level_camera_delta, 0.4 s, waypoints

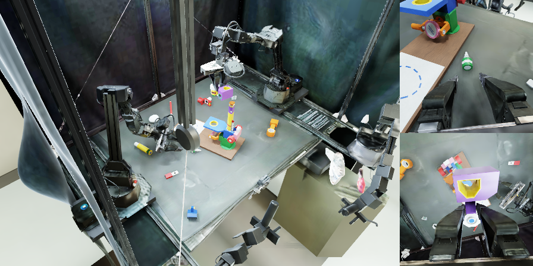R 76 690 946, 3 99 -15, -88 -5 -48, 18. L -90 981 901, 90 42 -9, -10 0 -100, 38. Camera 1017, 0 71 71, 100 0 0

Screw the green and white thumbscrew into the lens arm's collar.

R511515504512456506482 L500500500500500500501
